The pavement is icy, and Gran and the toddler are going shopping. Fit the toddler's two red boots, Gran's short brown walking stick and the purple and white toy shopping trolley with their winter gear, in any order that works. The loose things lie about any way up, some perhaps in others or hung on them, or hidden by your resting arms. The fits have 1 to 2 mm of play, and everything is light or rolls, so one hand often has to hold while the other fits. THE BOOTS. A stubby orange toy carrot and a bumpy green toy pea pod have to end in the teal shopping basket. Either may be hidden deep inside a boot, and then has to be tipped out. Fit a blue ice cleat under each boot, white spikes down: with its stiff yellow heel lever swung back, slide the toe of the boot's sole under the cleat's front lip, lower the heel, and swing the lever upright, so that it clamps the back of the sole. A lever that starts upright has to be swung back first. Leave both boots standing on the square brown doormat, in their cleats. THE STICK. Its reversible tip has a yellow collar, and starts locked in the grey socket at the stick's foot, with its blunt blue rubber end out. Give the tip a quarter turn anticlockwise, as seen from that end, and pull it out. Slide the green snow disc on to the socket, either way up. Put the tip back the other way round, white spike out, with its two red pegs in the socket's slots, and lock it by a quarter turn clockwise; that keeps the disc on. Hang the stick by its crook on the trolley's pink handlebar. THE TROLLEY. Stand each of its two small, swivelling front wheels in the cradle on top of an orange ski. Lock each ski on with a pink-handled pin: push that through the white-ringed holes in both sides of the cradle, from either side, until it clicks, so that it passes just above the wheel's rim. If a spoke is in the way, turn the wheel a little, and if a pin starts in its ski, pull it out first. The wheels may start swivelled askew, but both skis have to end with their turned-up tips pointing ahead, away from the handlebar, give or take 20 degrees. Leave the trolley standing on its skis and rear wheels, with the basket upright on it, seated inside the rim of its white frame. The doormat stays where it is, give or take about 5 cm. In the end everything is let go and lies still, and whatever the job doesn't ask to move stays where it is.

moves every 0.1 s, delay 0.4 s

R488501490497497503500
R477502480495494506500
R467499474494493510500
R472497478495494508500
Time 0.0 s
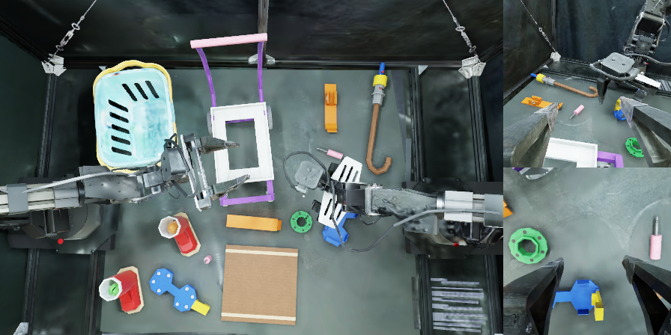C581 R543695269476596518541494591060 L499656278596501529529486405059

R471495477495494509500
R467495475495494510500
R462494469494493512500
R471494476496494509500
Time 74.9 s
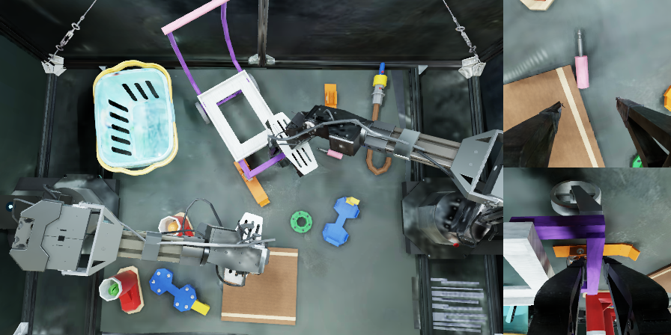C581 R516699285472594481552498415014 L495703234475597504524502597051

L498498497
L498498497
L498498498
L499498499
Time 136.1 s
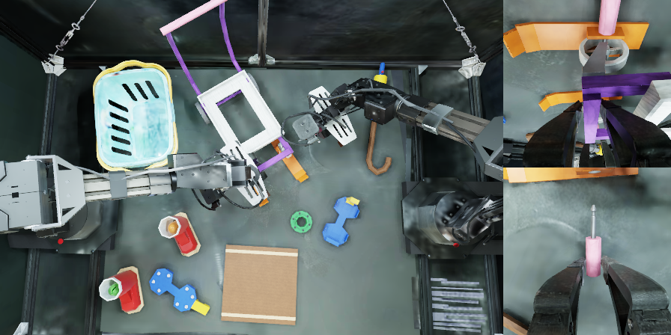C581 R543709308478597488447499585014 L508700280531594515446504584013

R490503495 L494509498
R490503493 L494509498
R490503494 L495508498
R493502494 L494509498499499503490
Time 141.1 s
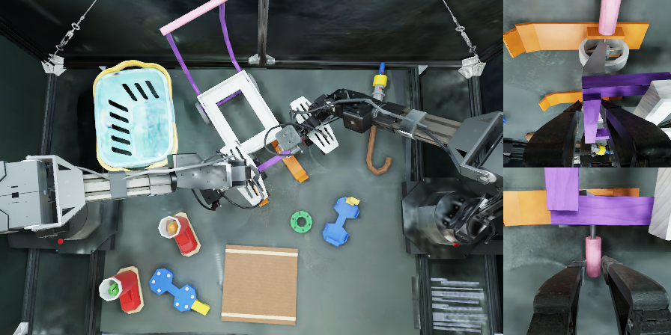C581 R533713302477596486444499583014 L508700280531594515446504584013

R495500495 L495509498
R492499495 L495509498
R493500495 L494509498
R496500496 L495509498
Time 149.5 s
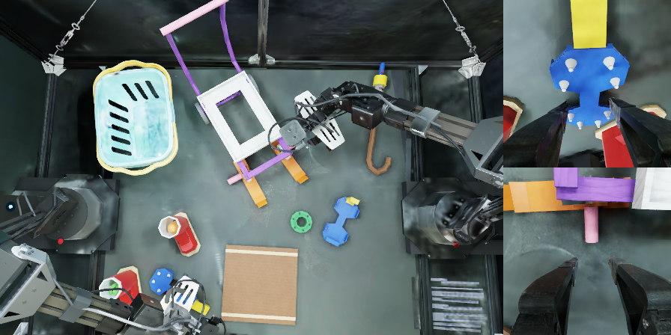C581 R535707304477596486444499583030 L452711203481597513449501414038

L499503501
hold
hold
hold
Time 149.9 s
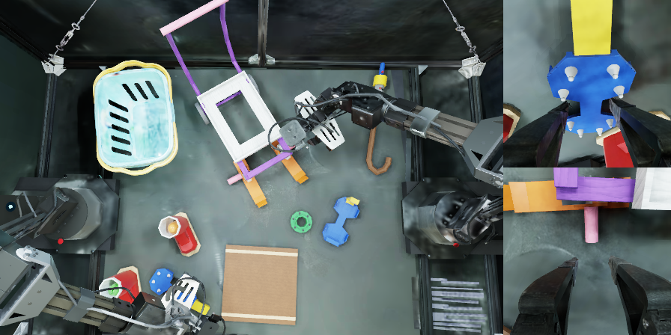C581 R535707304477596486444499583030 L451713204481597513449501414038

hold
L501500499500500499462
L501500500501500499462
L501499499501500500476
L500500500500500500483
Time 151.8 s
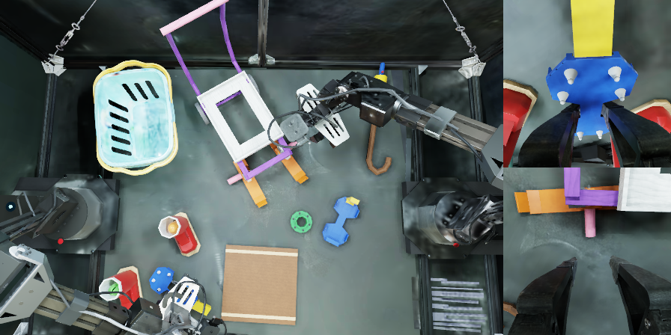C581 R533692303475596486446498584034 L455705207485596524447512416017

R474484487500505509500 L518487506508502493490
R474485485499505510500 L518487506508501492490
R471484482497507511500 L521484507508501491490
R466482477497508513500 L525481509510501490490
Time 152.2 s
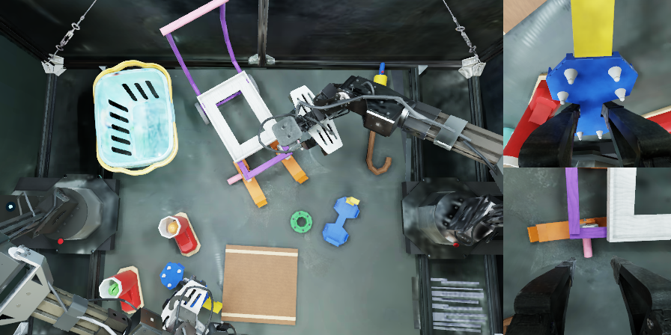C581 R524684296464593487452494587034 L463699211496593536447529420017

R477489482498505509500 L518486506507500493490
R478488482497505509500 L518485506507500492490
R477488479495507510500 L521481506508500490490
R473485476495508511500 L524478507509500488490
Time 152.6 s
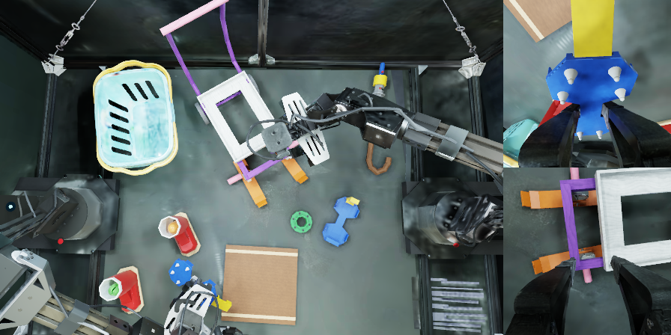C581 R514679290453587489460490591034 L469695213504589546449541425017

R473484473494508512500 L524475507510499487490
R473482472493509512500 L525473506511499486490
R477483476493508511500 L523475505510500488490
R478482474492508511500 L522473506510499487490
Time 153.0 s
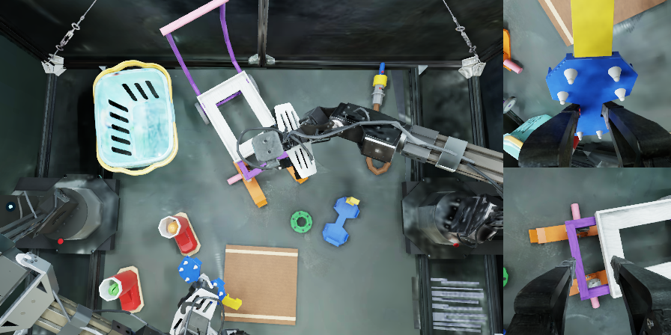C581 R506675284442581489468490594034 L475690215512583554454553429017

R478480473491509512500 L521472507510498486490
R482483477492508510500 L518476506508498487490
R483481474491509510500 L516475507510497486490
R482478472489511512500 L517472509512496484490
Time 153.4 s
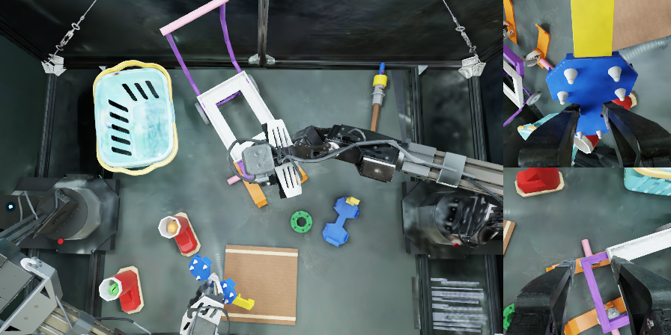C581 R498669274431572489478494597034 L482683218522573564462567436017

R481475467487512513500 L514472512514494483490
R483474467486511513500 L512473512514493483490
R487475469485511512500 L507478514515492484490
R489475472485512512500 L503483515515492485490
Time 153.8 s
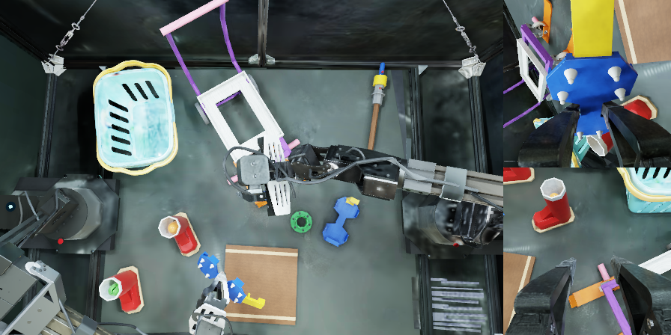C581 R491663265421561490490504599035 L488676220530561574476579444017

R492476472485512511500 L498488517516492486490
R495477473484512511500 L494493518517492486490
R498479475485511510500 L488499521518492488490
R500481477485512509500 L484502522519492489490
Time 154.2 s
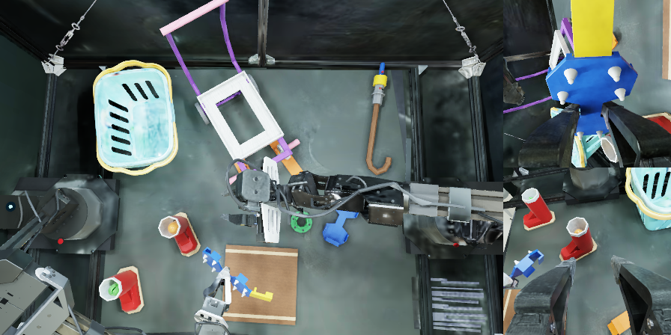C581 R486655254412547492503522598035 L490670225531541586496591458017

R502482479484512508500 L482504523519493490490
R504483479483512507500 L481504523520493490490
R507486481483512507500 L481502521520495490490
R508488482483512507500 L481500521521496489490
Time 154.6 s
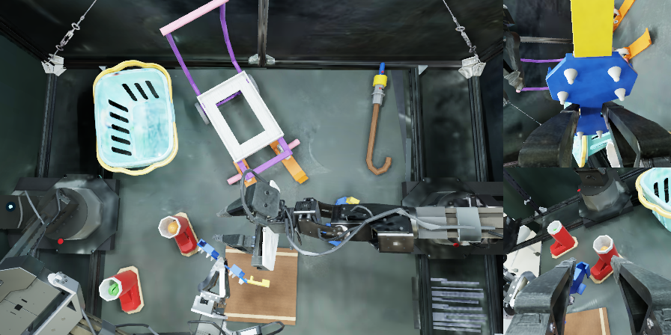C581 R485647245406535497513542590035 L486670231527519595513597477017

R510490483484512506500 L481498519520498489490
R512492484484512505500 L482498518521499490490
R515494486483512505500 L488497513514500493490
R516497487483512504500 L494496508507500497490
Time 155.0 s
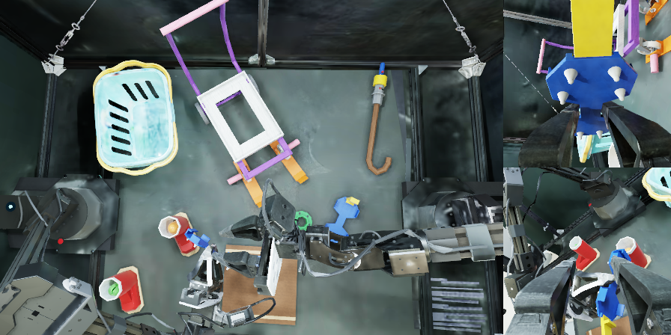C581 R488643238404527505522562575035 L480672237521494597526597501017

R518500488485512504500 L498496505503500499490
R519503488485512503500 L499496504
R522508489485513503505 L499497504
R524512491485513502505 L499496503
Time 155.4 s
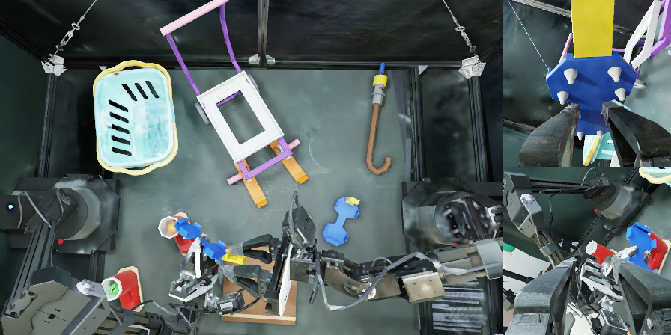C581 R493640232404524514528579554035 L475673240520476595533593517017

R522523492488512502500 L500498503
R519529495491511502500 L500498502
R514529495495508501500 L500499502
R507530496500503500500
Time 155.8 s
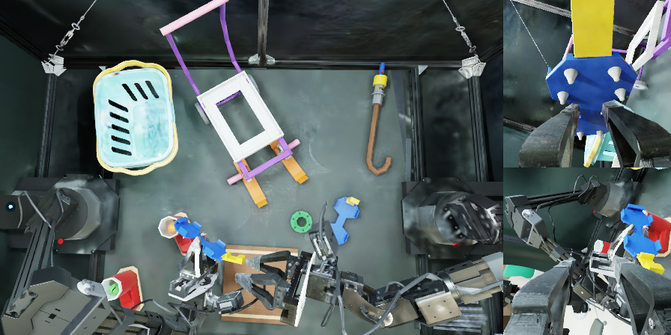C581 R501643228407525525533590530039 L475672241520475595533593518017

R501529497
R499527499504499499500
R498523498504498499500
R498520498504498499500
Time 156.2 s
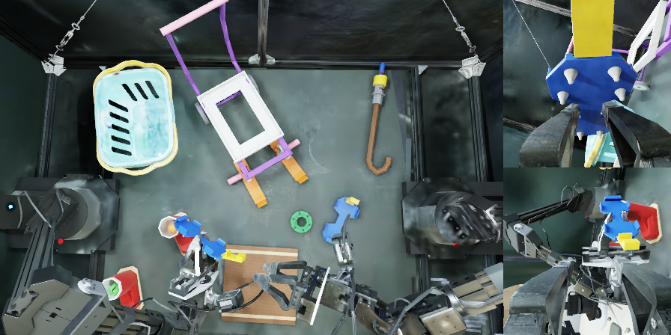C581 R507651227409527532532593514039 L475672241519474595534592519017

R498517498504499499500
R498516499504499499500
R498515498504499499500
R498514498504498499500
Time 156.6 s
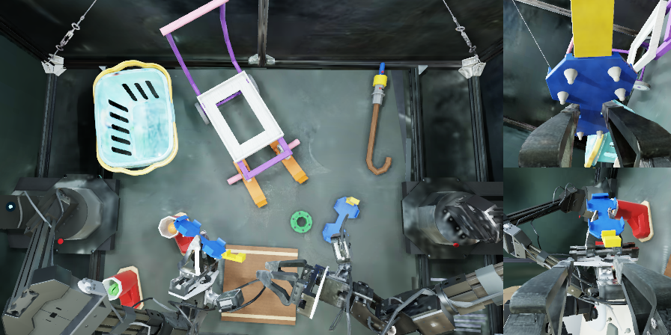C581 R508657227409527532532594514039 L475672241519474595534592519017

R499514498504498499500
R499514498504499499500
R498511498504499498500
R498509498504499498500
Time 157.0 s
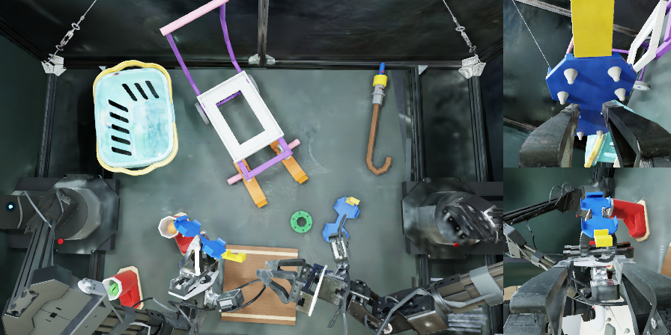C581 R508660227409526532532594514039 L475672241519474595534592519017

R498506499503499499500
R498507498504498499500
R498506498504498499500
R498506498503499499500
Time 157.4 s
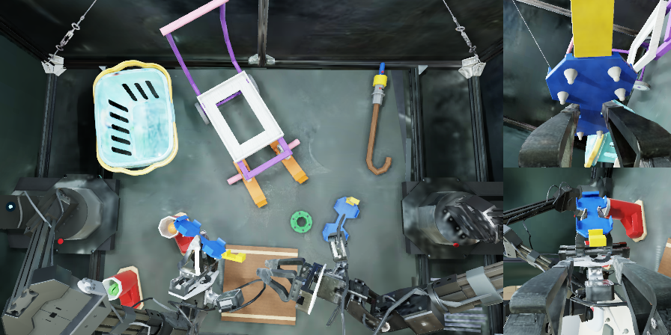C581 R508662227409527532533593514039 L475672241519474595534592518017

R499506499
R499503500
R500500500
hold
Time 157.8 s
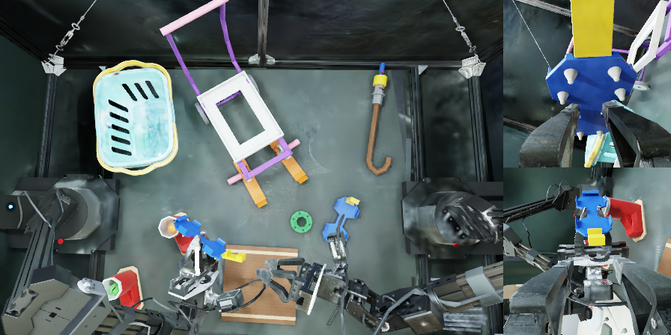C581 R507663227409527532533593516039 L475672241519474595534592518017

hold
R491505503501499500500
R484509505501499501500
R482507507
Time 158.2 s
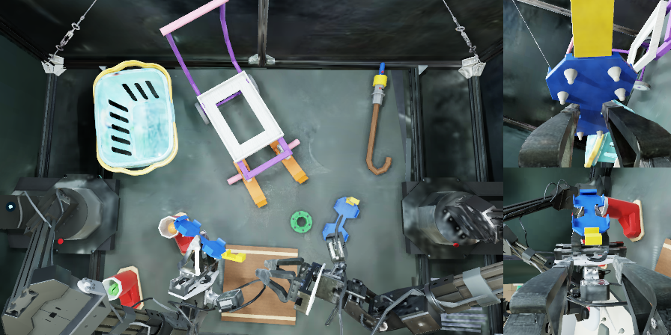C581 R507663227409527532533593517039 L475672241519474595534592518017

R482502508
R484499506
R485499505
R489497505
R491497505
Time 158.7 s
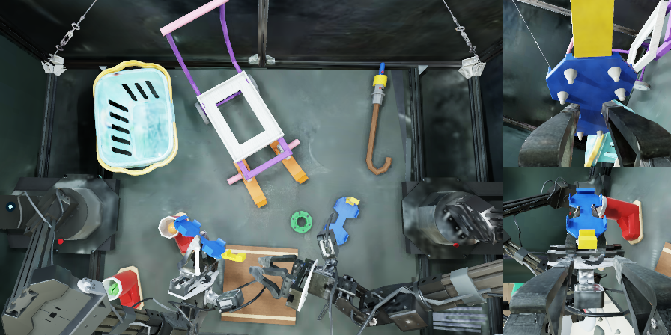C581 R503667228409526531533592520039 L475672241519474595534592518017

R491497504
R491498505
R490496505
R490497505
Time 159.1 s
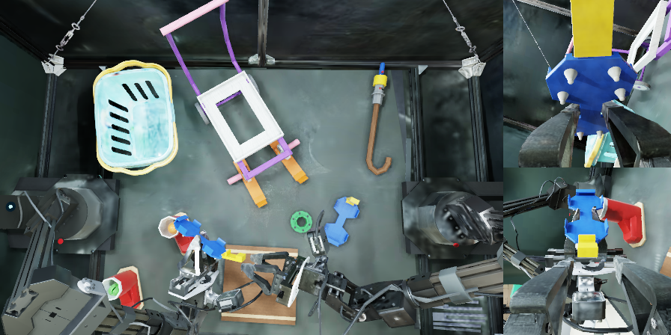C581 R500668229409526531533592520039 L475672241519474595534592518017

R492496504
R495496503
R496495503
R497495503
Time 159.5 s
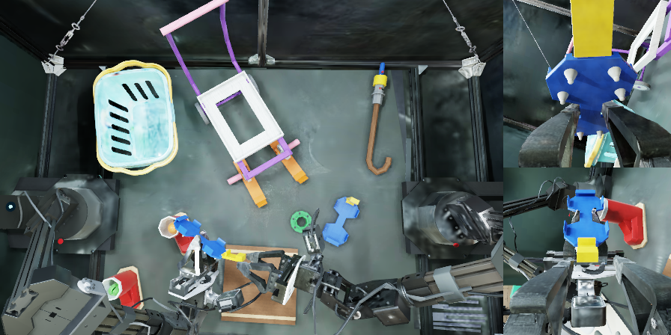C581 R497669230409526531533592520039 L475672241519474595534592518017

R497495502
R498496502
R498497502
R499498501
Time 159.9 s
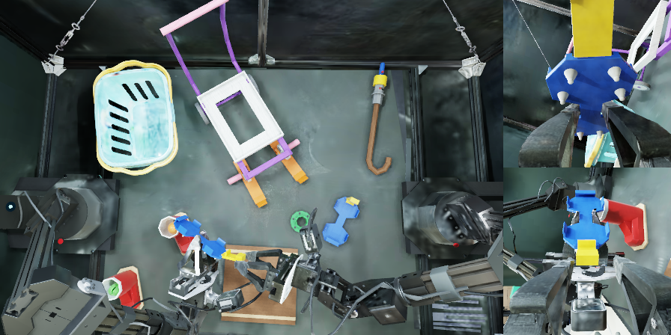C581 R496669230409526531533592520039 L475672241519474595534592518017

hold
hold
hold
R500499500501500500461
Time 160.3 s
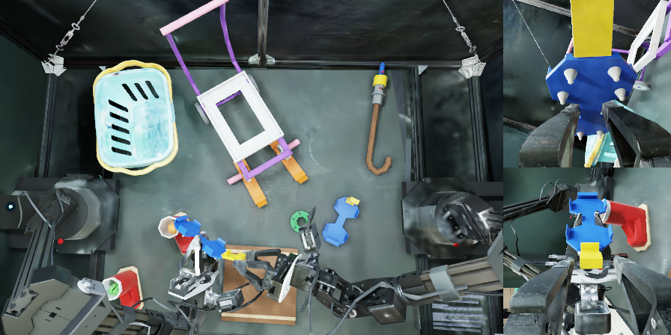C581 R496668230409526531532593518039 L475672241519474595534592518017

R500499501501500500461
R500499500501500500475
R501500500501500500479
R501500499500500500479
R500500501500500500479
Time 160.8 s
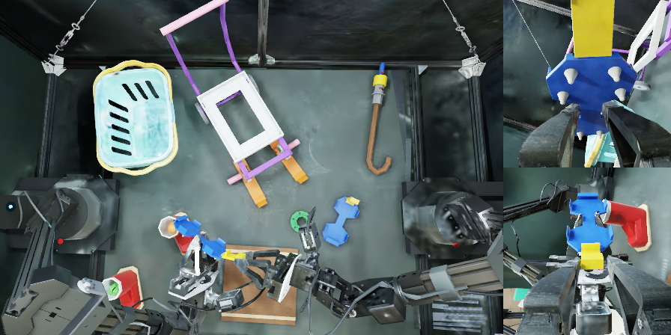C581 R496668230408525531532593518022 L475672241519474595534592518017

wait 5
L500499500500500499516
L499500499500500500516
L500500500500500500513
hold
hold
hold
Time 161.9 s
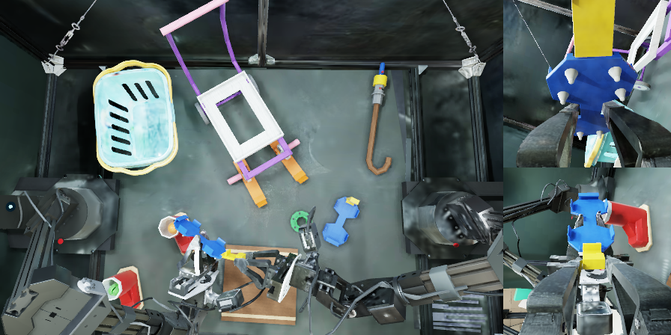C581 R496668230408525531532593518022 L475672241519474595534592519030

hold
L497503485
L494505471
L494507464499500501500
L490494470496497504500
L488479480493493507500
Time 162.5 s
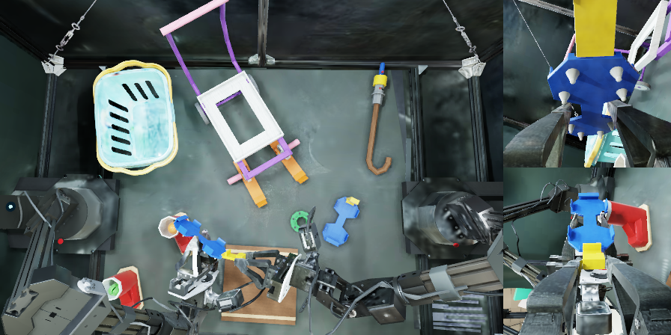C581 R496668230408526531532593518022 L475672241518474595534592519032

L487471487492492507500
R507502495503499499490 L488465495491493506500
R514503489506497498490 L488463501490494505500
R519504484508496497490 L488461505490495505500
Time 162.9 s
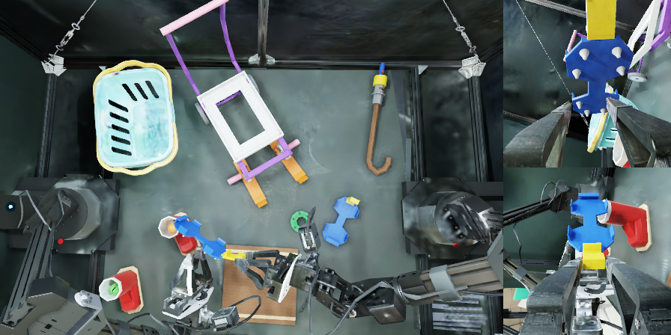C581 R496668230408526531532593518022 L471670231516478596529594516032

R514500485506497498490 L493474504493497503500
R510502486506496499490 L498475508495499502500
R508507487509495498490 L501471514496500501500
R509510485511494497490 L503465519497501500500
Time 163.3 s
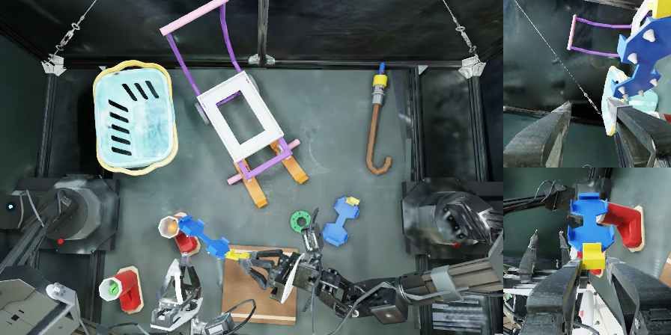C581 R499670229409526531535591525022 L467657231510490599520598508032

R507509486508496497490 L503475516
R506512486509495497490 L506476517501502498500
R506515486511495496490 L508474519503503497500
R507518485512494495490 L510469524504504496500
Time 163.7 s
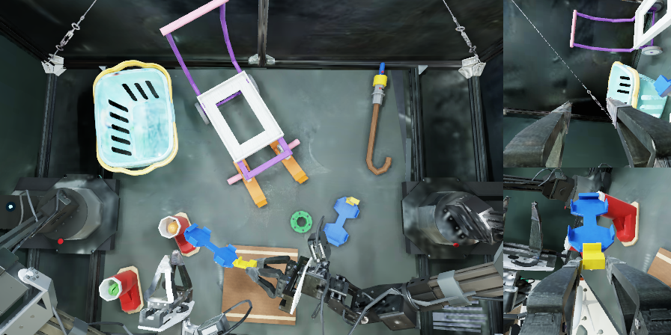C581 R502671225408526529535587535022 L466647235509496600518598502032

R506514487509495496490 L508477518503503497500
R507514487509495497490 L509477518504504497500
R508515486511494497490 L510474519507505496500
R509517485513494496490 L511469523508505495500
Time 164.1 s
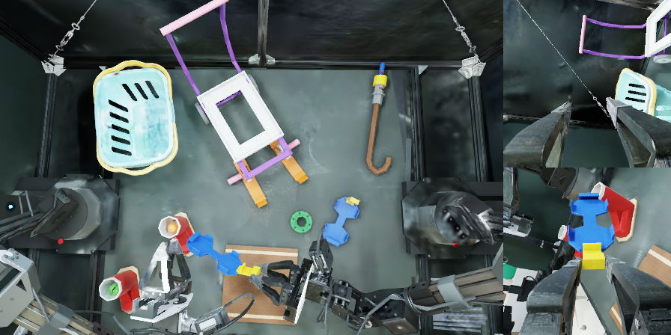C581 R504674221407526526536581546022 L468637242512494599522598503032

R507513487509495497490 L509477517506503496500
R507513488509495497490 L507476516507503497500
R508514488511495497490 L506472517509504497500
R509516485512494497490 L505467521511504496500
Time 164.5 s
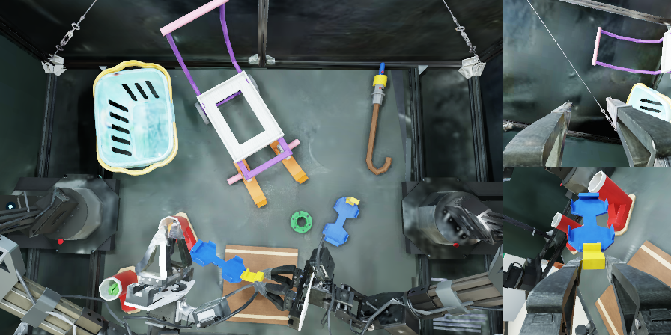C581 R506677218407526524535575556022 L470629248515489598526596507032

R507513488509495497490 L505476515508503497500
R510515486512493497490 L504489507505502499500
R513519484516492496490 L504498500
R516522479518490496490 L504501498
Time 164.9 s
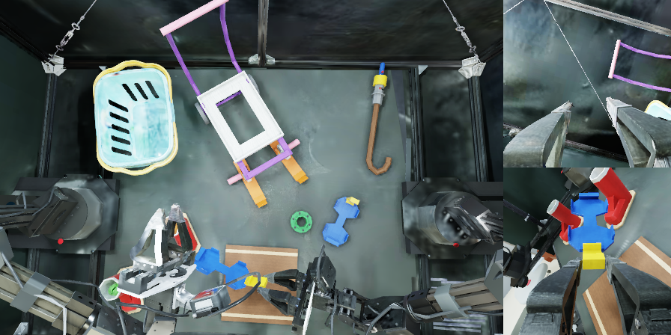C581 R508681214406526521534566568022 L471618256518478596533593515032

R517523478519489496490 L504501498
R517522479519489496490 L504501498
R517521481519489497490 L504502499
R518521482519489497490 L503502499
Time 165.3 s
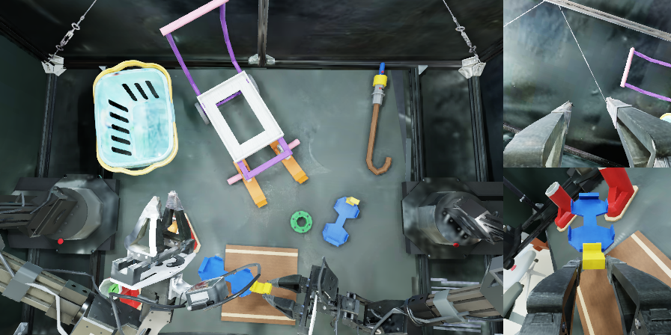C581 R511685210405527517529552580022 L471615259519475595535592517032

R519521483519489497490 L502502499
R520521483519489498490 L502502499
R519522483518489499490
R514516489512493499490
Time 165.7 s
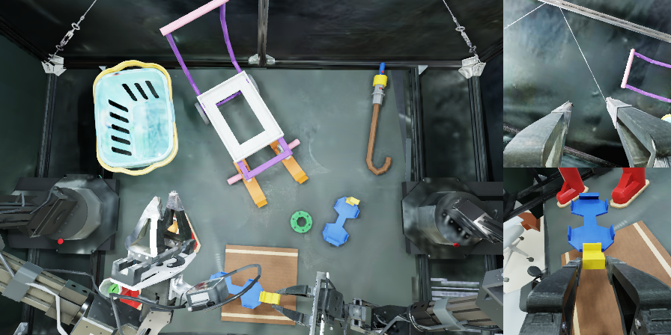C581 R516691203404527510519530593022 L472615258520474595535592518032

R511516492509495499490
R510518494508496499490
R510519495508496499490
R510517495507496499490
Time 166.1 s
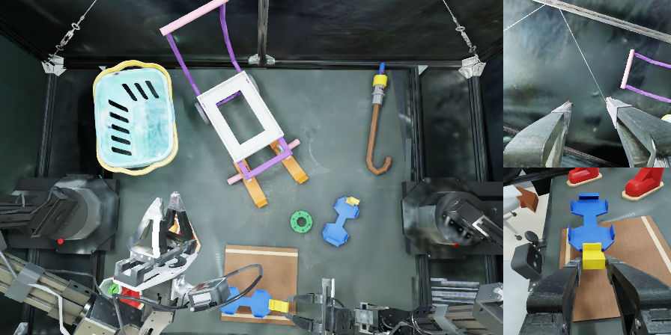C581 R521696198404527503507510599022 L472615258520474594534592518032

R506514497504498500490
R505513499
R504511499
R503511499
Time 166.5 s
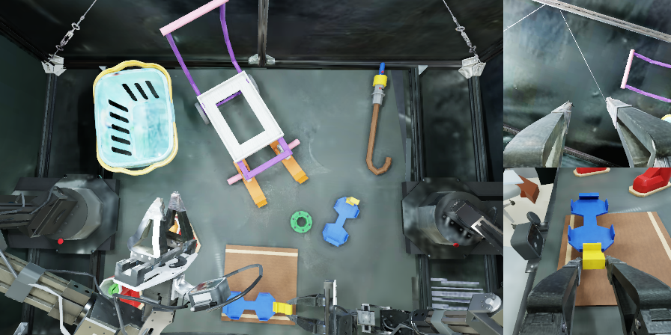C581 R524701196404528501502502600022 L472615258520474594534592518032

R503511499
R503511499
R503508498
R502504497
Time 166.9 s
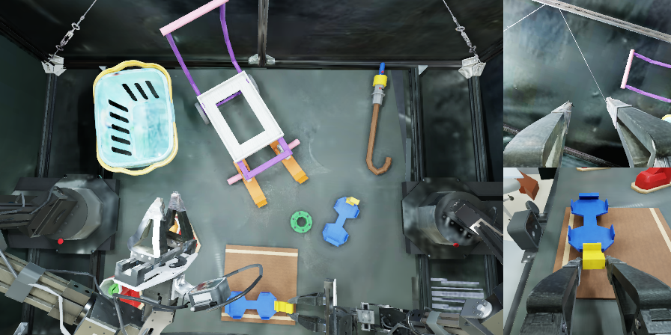C581 R524704196404528501501499600022 L472615258520474594534592518032

R502503497
R501502498
R502502497
R502502498
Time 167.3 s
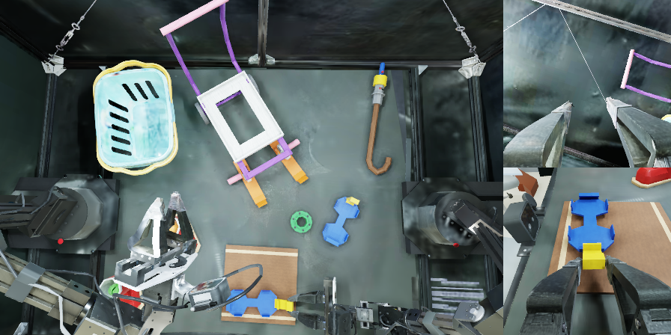C581 R525707196404528501501499600022 L472615258520474594534592518032

R502502498
hold
hold
hold
hold
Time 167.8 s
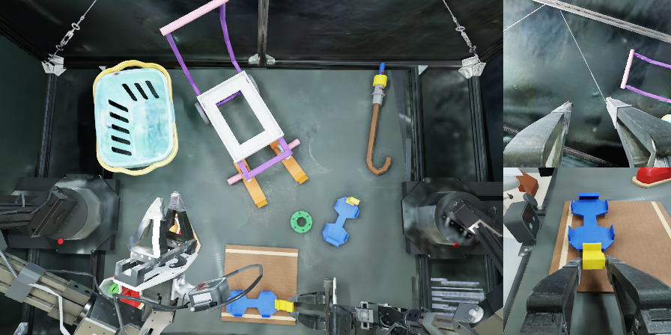C581 R525707196404528501501499600022 L472615258520474594534592518032

L502510496499500508500
L504520491497501516500
L506528488497503521500
L505531485497504522500
L503533485497504523506
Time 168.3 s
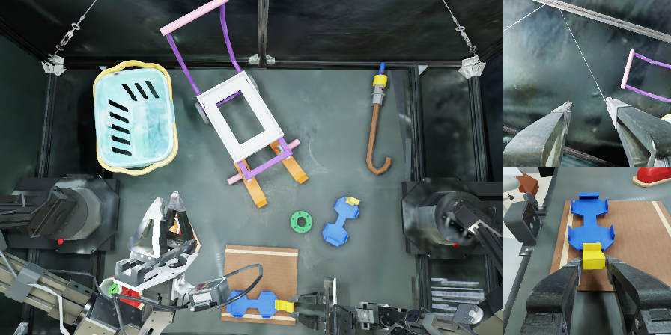C581 R525707196404527501501500600022 L473616258520475595532593518032

L502534486498503523506
L501534486498503523505
L500534485498504523500
L498535486499504523500
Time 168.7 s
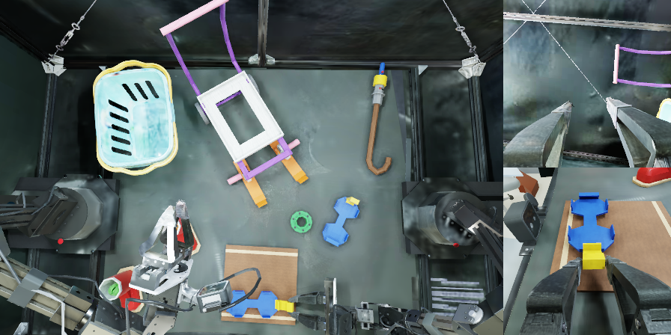C581 R525707196404527501501500600022 L474625254527485595508599514035

L496534485499504523500
L494534486499504523500
L493534486499504523500
L492534486500504523506
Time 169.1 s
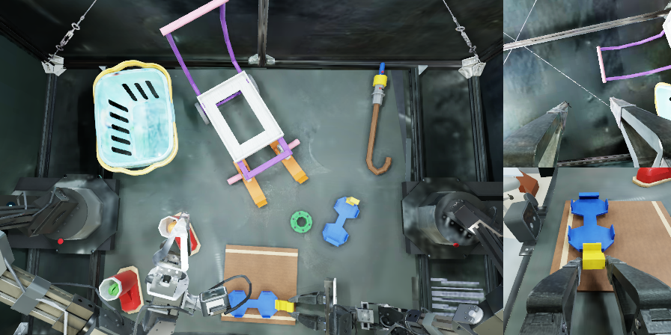C581 R525707196404527501501500600022 L475635250534496594481597511039

L491534487500505523506
L489534487500505523505
L487533488500505523500
L486533488501504524500
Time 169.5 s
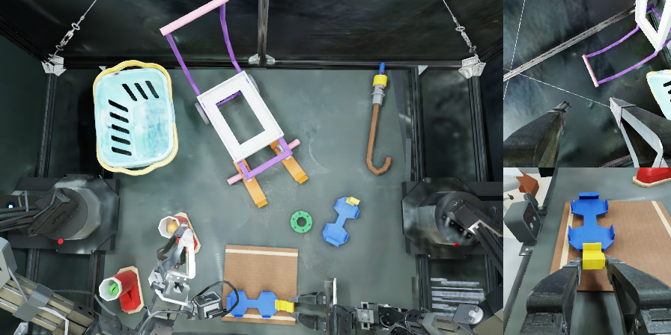C581 R525707196404527501501500600022 L474646245537507593456589512042

L485533488501504523500
L483533489501505523505
L482532489501505523505
L480532490501505523500
